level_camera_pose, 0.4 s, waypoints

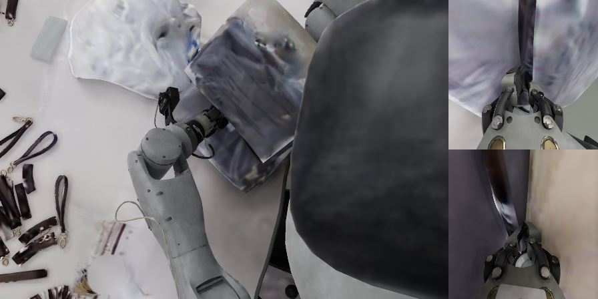R 95 879 316, -59 57 -58, 40 82 40, 0. L -5 835 276, 54 62 57, 47 -78 40, 0. Camera 944, 0 98 21, 100 0 0
R524720329441557442540582540000 L499709319554562557547422540000

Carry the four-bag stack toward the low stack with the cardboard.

L496709317553562558548422540000
